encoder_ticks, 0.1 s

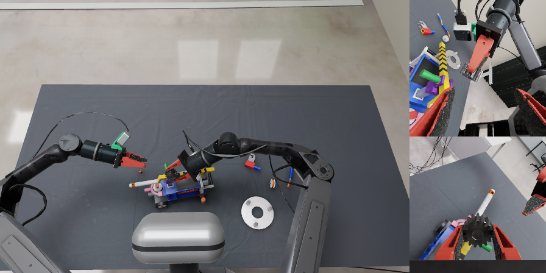R joints 40 153 -71 25 -41 107, 378 57 291, -20 80 -57, 67 53 52, 40. L joints -37 127 -78 -72 54 27, 403 152 336, -19 -95 -23, -56 -9 83, 65. Camera 65 -30 1208, 45 -3 -89, -3 -100 2
2500,3787,1243,2335,1583,3270,40,1631,3497,1156,1225,2660,2359,65

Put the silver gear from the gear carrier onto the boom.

2492,3811,1215,2367,1609,3232,0,1645,3511,1132,1206,2686,2399,66
